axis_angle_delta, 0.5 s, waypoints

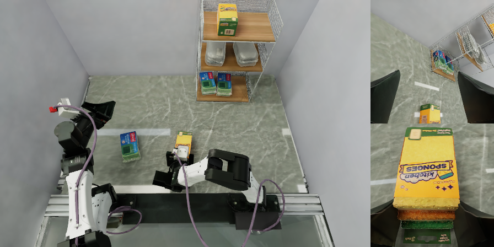R 220 6 35, 96 -13 -24, -13 -99 2, 67. L 295 296 311, 99 -15 -2, -8 -67 73, 85. Camera -170 0 974, 51 -1 -86, 0 -100 1

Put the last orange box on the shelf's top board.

right position: 5.3 -6.7 15.3; rotation: 0.60 0.71 -0.38 2.3; gripper: 5.1
left position: 0.0 0.0 0.0; rotation: -0.14 -0.04 0.99 0.1
